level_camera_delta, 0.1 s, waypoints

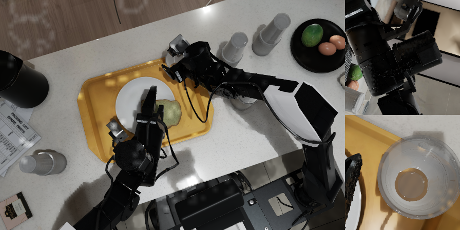R 11 752 307, -49 65 58, 76 0 65, 83. L -34 598 141, 16 26 95, -13 -95 28, 90. Camera 865, 0 99 17, 100 0 0

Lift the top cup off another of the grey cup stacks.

R504478501501501501501 L500501500499501500501
